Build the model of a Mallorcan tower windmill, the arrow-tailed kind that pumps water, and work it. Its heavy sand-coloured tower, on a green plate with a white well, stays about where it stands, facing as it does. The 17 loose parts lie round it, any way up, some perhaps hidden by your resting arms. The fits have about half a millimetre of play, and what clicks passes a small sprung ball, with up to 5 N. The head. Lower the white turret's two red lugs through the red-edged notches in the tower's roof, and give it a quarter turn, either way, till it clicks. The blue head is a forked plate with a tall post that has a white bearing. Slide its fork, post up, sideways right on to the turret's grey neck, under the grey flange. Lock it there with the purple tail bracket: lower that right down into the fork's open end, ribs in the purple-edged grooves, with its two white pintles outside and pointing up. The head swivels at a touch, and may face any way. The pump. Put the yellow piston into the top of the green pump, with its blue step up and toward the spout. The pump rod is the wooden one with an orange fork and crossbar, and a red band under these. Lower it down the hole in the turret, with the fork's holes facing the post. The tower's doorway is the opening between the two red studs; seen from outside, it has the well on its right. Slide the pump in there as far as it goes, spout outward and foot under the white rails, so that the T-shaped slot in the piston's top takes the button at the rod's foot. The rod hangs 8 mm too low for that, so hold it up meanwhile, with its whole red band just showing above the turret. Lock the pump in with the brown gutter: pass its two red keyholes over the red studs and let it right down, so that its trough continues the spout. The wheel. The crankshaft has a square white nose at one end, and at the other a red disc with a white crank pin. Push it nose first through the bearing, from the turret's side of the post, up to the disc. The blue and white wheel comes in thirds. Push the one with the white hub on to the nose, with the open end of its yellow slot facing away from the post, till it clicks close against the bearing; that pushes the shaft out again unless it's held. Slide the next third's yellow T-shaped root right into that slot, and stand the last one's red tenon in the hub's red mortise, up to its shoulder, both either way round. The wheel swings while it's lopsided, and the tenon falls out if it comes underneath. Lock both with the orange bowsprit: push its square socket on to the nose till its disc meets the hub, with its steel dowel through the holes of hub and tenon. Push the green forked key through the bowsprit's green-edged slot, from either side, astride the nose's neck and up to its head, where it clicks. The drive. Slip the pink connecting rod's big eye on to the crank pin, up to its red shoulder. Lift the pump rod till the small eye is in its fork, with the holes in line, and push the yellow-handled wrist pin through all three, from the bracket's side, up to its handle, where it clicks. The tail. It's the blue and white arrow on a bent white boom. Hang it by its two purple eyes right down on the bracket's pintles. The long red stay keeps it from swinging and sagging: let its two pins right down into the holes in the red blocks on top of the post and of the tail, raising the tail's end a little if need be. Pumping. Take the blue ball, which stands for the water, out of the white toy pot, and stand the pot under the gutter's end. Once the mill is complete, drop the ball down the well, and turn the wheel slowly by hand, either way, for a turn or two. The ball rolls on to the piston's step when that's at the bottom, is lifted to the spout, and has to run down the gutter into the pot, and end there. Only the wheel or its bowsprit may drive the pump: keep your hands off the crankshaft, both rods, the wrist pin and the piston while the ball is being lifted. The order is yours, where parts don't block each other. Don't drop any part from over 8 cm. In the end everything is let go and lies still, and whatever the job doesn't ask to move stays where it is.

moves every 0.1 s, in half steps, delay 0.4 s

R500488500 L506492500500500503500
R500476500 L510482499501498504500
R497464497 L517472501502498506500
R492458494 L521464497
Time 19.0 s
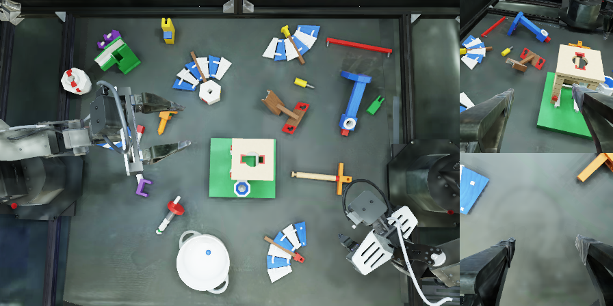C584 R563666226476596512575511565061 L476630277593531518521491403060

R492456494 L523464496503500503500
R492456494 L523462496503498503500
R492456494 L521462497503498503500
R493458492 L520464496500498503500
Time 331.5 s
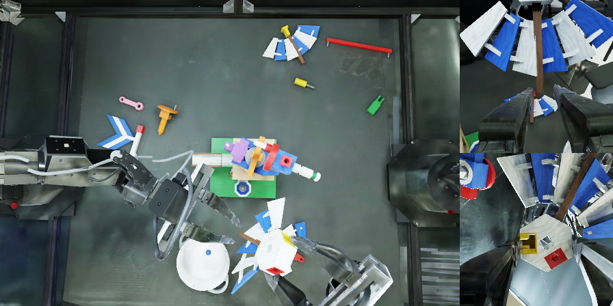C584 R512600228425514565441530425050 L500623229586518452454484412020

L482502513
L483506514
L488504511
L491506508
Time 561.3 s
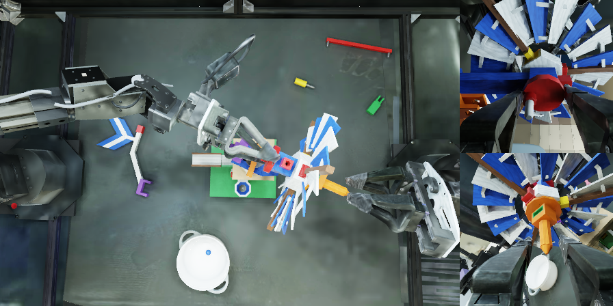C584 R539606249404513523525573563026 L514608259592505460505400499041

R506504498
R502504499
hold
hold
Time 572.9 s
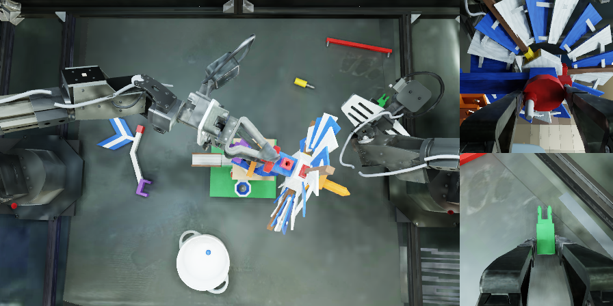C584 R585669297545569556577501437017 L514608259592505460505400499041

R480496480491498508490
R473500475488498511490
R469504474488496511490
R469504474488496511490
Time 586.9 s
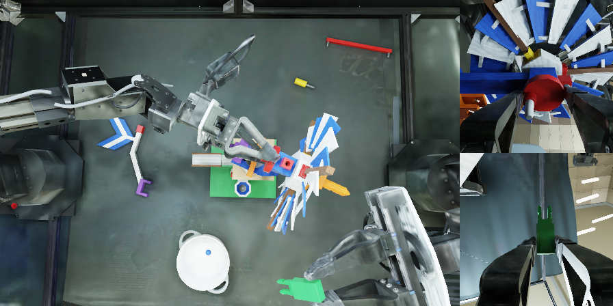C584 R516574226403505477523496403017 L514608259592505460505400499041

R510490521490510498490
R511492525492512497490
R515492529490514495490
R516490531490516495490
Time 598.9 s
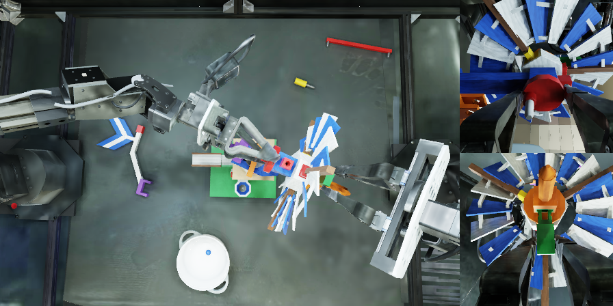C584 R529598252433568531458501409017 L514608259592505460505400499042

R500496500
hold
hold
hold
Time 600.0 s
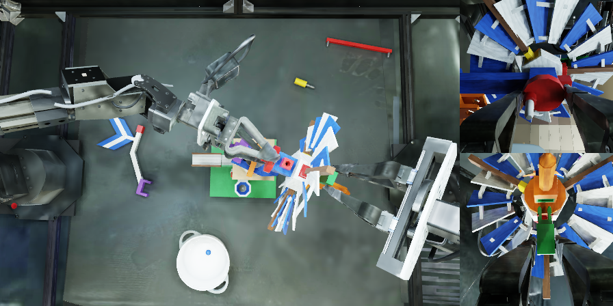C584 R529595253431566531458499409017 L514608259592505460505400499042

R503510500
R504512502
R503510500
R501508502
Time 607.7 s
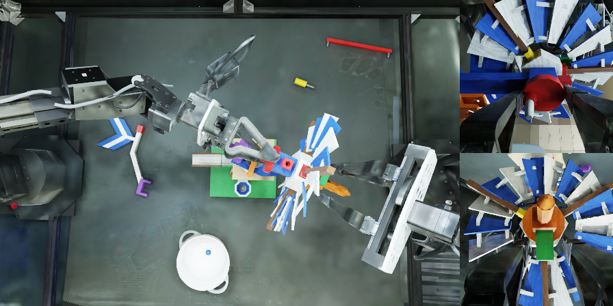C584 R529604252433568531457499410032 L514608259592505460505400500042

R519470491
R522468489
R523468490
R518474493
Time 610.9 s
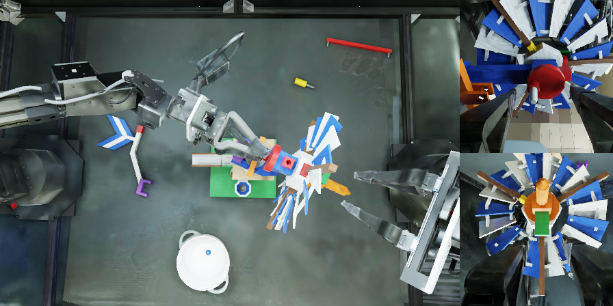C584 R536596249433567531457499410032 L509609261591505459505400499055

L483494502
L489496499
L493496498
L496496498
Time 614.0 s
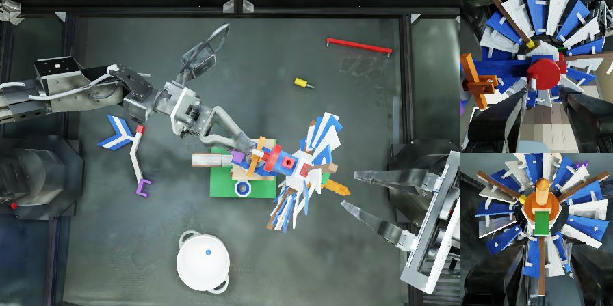C584 R536596249433567531457499410032 L505608264592506462504400495031

L501518562536474498500
L499520569538472501500
L496524572539474506500
L492526576542474509500
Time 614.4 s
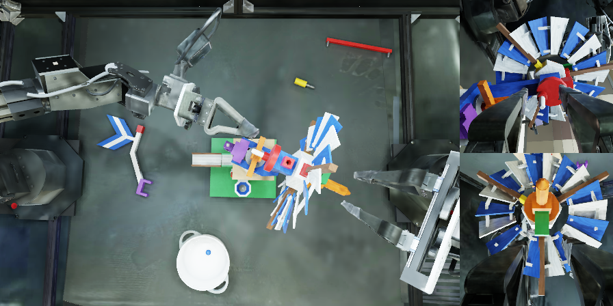C584 R536596249433567531457499410032 L507610272596509475503402478031

L488530577543474513500
L482532580546474516500
L476536579544474520500
L469538577544476523500
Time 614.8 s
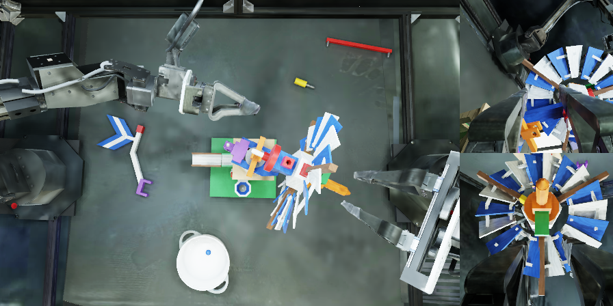C584 R536596249433567531457499410032 L507614283599514491509410458031

L462542575543478529500
L458542571542482533500
L454544566539484535500
L449544560537486537500
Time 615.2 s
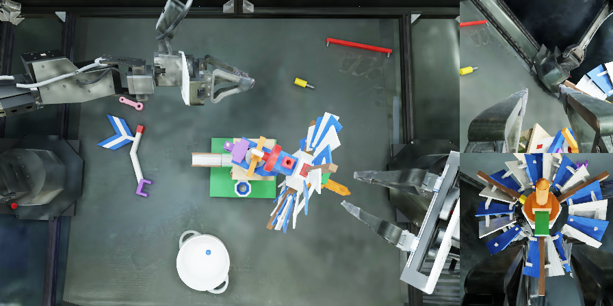C584 R536596249433567531457499410032 L503620298596525515528429435031

L447546554533488538500
L443546550530490540500
L440546544525494541500
L441542536523496541500
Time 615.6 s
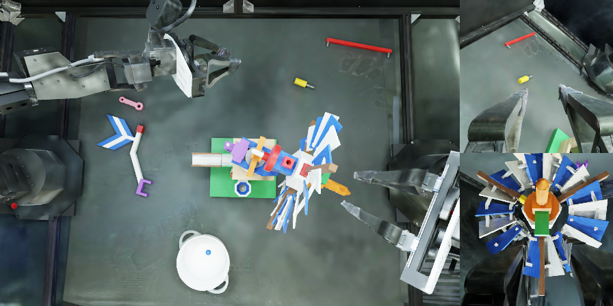C584 R536596249433567531457499410032 L496627311587537533548457424031

L441540530521500540500
L444538524519502540500
L446536520514504538500
L448534513510504536500
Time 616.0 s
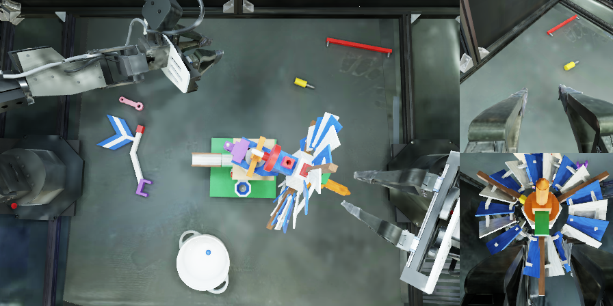C584 R536596249433567531457499410032 L486635318574551544559483421031

L453532509505502530500
L458528507504502526500
L464522505504504523500
L470518502503504519500
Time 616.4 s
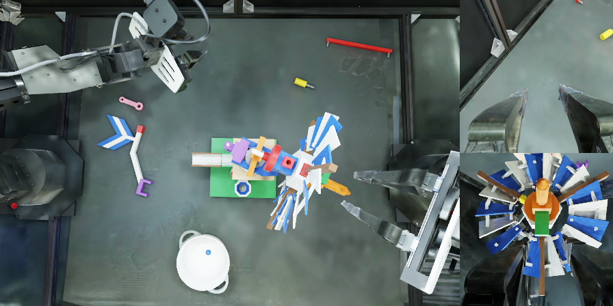C584 R536596249433567531457499410032 L478640322563561549558505419031

L477514501502504514500
L484512500499502508500
L492506499
L496502501
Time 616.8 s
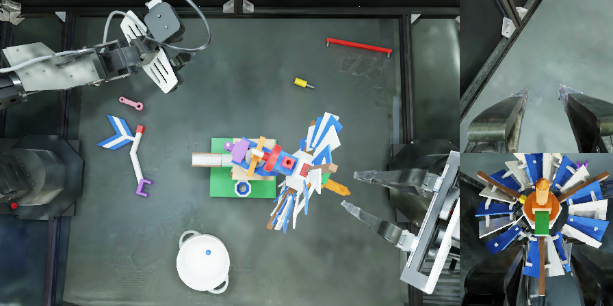C584 R536596249433567531457499410032 L472644323554568549555516418031

L496502501
L497502503
L497502503
hold
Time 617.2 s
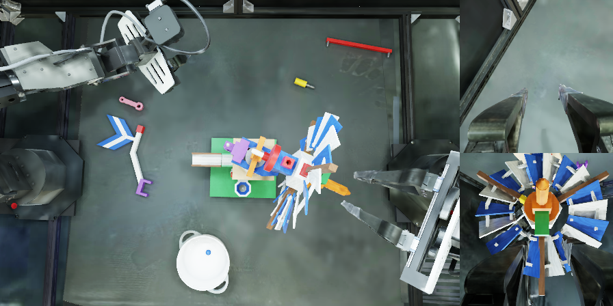C584 R536596249433567531457499410032 L470646323551571549553519417031

hold
L497502500501500502500
L490504501502502506500
L482512497502506514500
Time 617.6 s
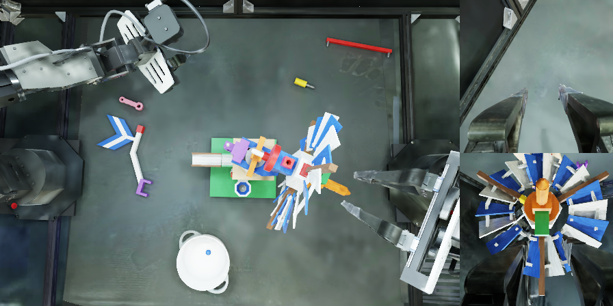C584 R536596249433567531457499410032 L469646323551571549553519417031

L472516498503508521500
L460522497500510527500
L452526494499512533500
L446530486496514535500
L442532482494518539500
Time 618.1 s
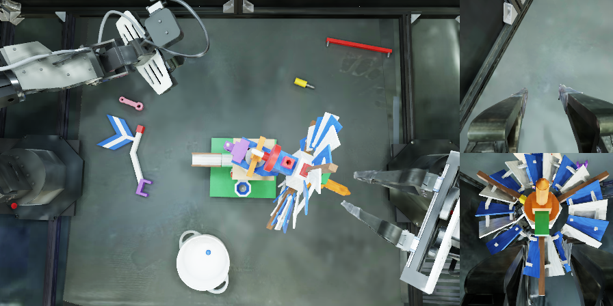C584 R536596249433567531457499410032 L467647323548573549549523416031

L439530476490522540500
L437530470487526540500
L435530461483530541500
L438526456480532538500
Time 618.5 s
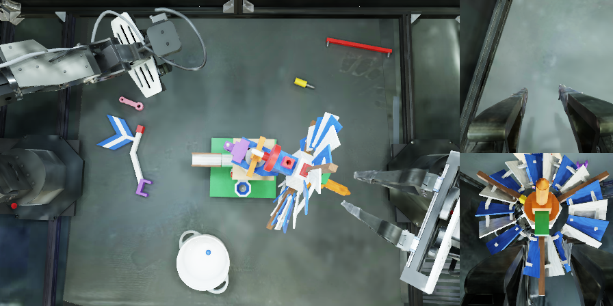C584 R536596249433567531457499410032 L458653321535583544533533412031

L442524452478532535500
L445522449475532529500
L450518448473532526500
L455512449473532524500
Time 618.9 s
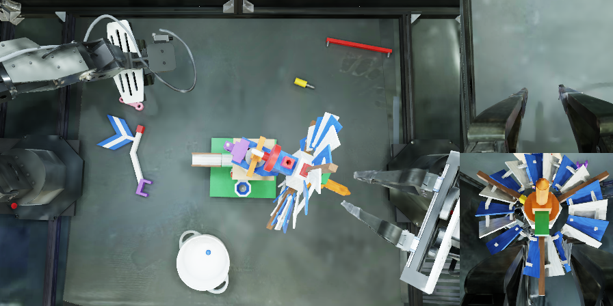C584 R536596249433567531457499410032 L447658316519593532506531405031

L462510451475530519500
L468508454476526515500
L474506461479522513500
L480504467484516509500
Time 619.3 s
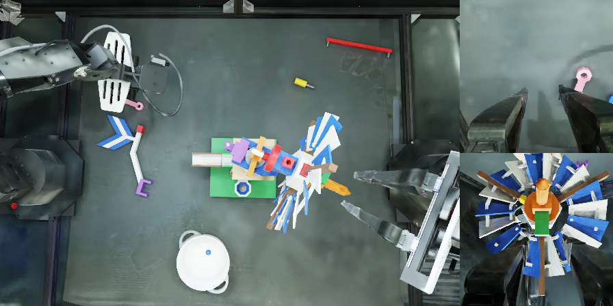C584 R536596249433567531457499410032 L439661308508599515480517403031

L486504478488510505500
L494504487493504504500
L496504493
L498504494
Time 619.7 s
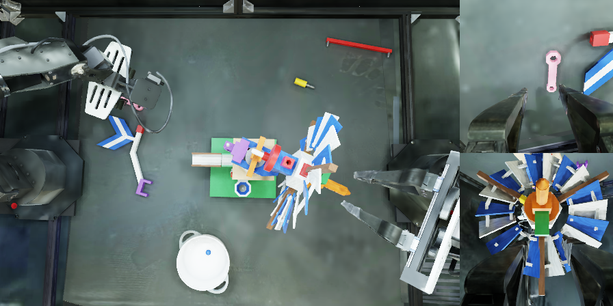C584 R536596249433567531457499410032 L434662301501600504464504407031

L499502496
L499502496
L499504496
L500504497
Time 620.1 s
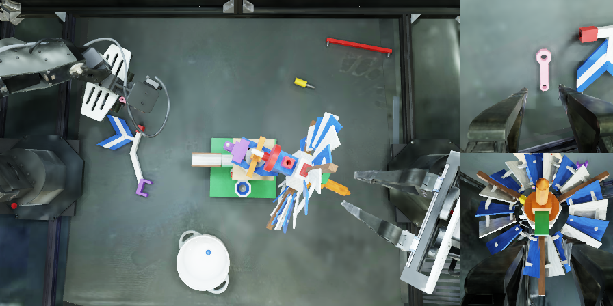C584 R536596249433567531457499410032 L434662300501600502463502407031

hold
hold
hold
hold
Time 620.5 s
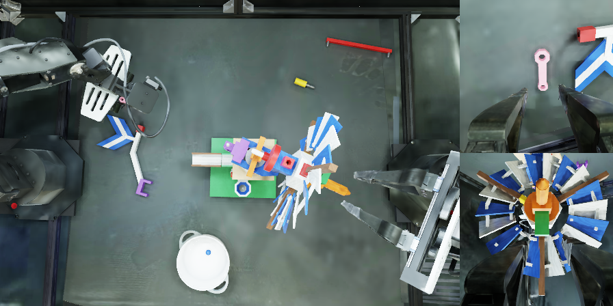C584 R536596249433567531457499410032 L434662300500600501463501407031

L499520498
L499536498
L497544497
L499532498
L499526498
L497526497
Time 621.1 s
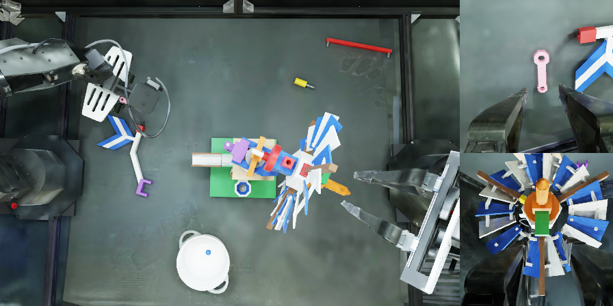C584 R536596249433567531457499410032 L434665300500600501463501407031

L499524496
L499522498
L497520497
L497518497
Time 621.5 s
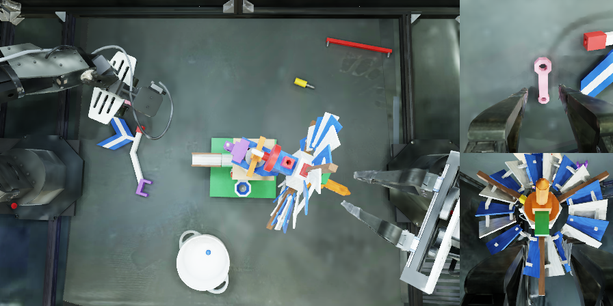C584 R536596249433567531457499410032 L434670300500600501463501407031

L499516498
L499516498
L497512497
L499506496
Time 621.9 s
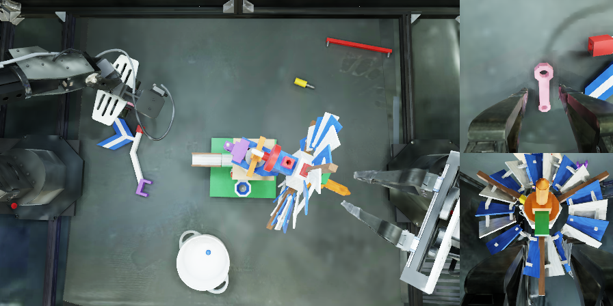C584 R536596249433567531457499410032 L434673300500600501463501407031

L499504498
L499504498
L499504498502500499477
L497504497499500498477
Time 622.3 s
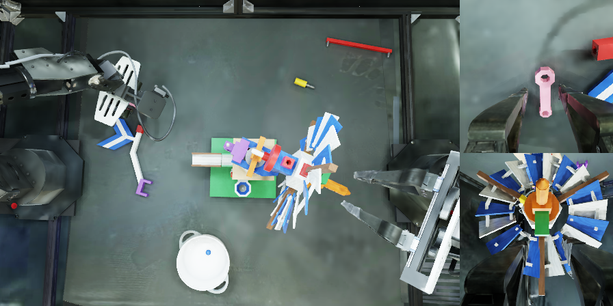C584 R536596249433567531457499410032 L434675300500600501463501407031

L499504498500500500488
L497504497
hold
L497504497
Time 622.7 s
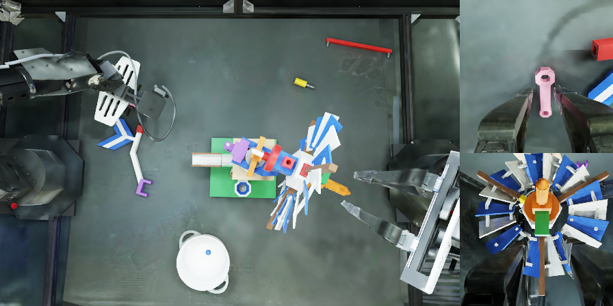C584 R536596249433567531457499410032 L434675300501600501463501407011

L496504498500498500490
L496504498500498500490
L499502498500498500491
hold
L496504498
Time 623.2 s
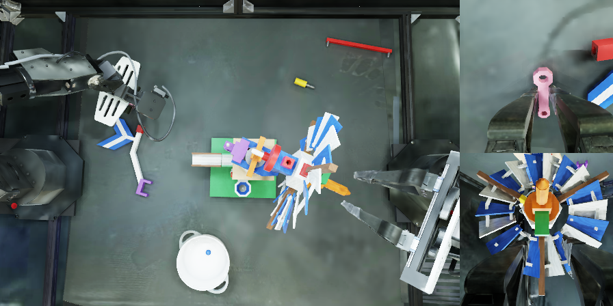C584 R536596249433567531457499410032 L434675300501600501463501407010

hold
hold
hold
hold
hold
L497504497
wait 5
L497502497
L497504497
hold
hold
L497504497
hold
L499488498
L499474498
L497452497
L504430502
L529430493493496485491
L552436484483492475491
L566440475478488466491
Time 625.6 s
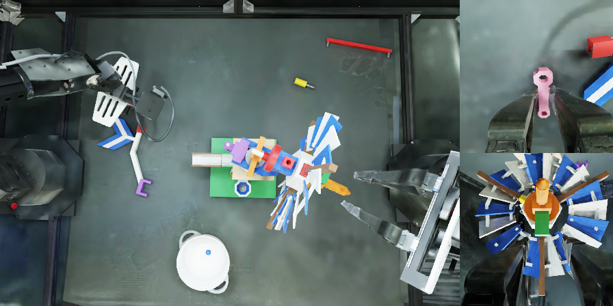C584 R536596249433567531457499410032 L432672299499600500463499407010

L568440475477486464491
L568440475477486464491
L570438474476486463491
L570436474476486463491
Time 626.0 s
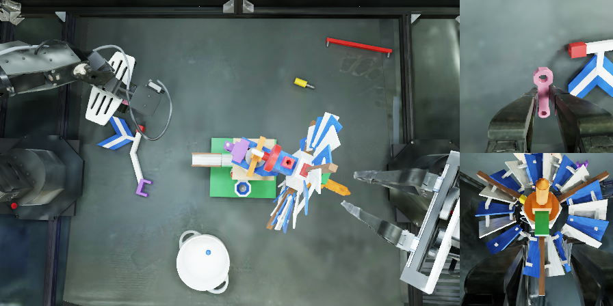C584 R536596249433567531457499410032 L437664296507599493465496407010

L570436474476486463491
L571436475476486463491
L571436475476486463491
L571434475476488463491
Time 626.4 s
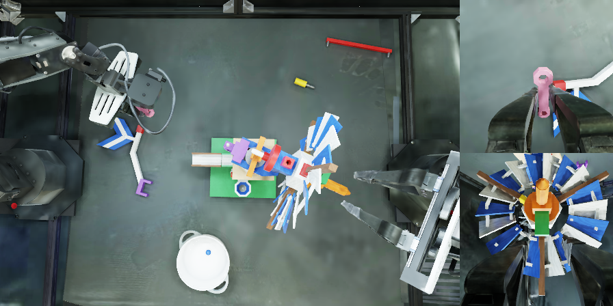C584 R536596249433567531457499410032 L448656289528594478470487406010

L570432474477488462491
L570434474476488463491
L570434471476486463491
L569434469476488463491
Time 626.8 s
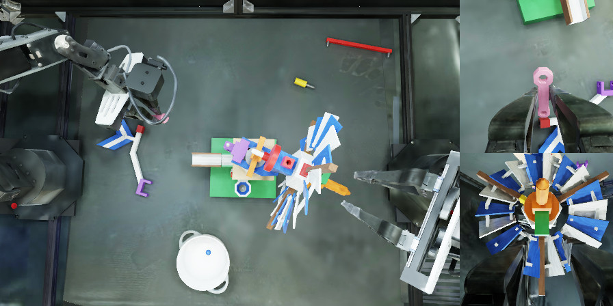C584 R536596249433567531457499410032 L460647283549580466474476406010

L568438465474488464491
L565440465473490465491
L564444463471490464491
L562444465471488464491
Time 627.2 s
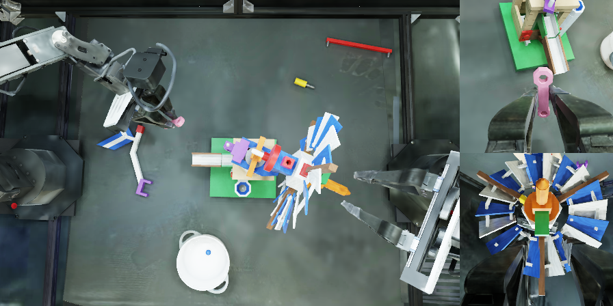C584 R536596249433567531457499410032 L472637279568562460475468408010

L564442463473488465491
L564442463473488465491
L562442465473490465491
L560442466473490465491
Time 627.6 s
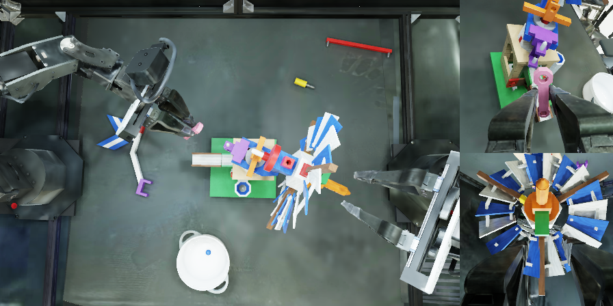C584 R536596249433567531457499410032 L481629273579543457473461412010

L559444467474490467491
L543460476482494476491
L528476484489498488491
L520482493496498493491
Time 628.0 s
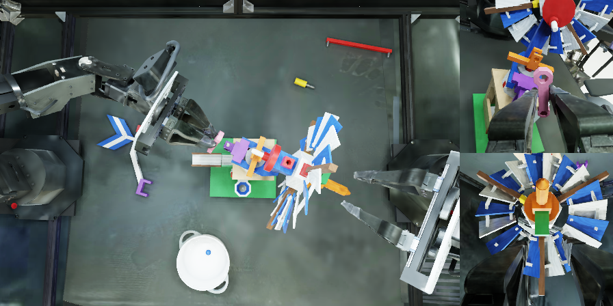C584 R536596249433567531457499410032 L493619267589516458470452417010

L519482494
L519480491502502493491
L515480493500502494491
L510480496500502494491
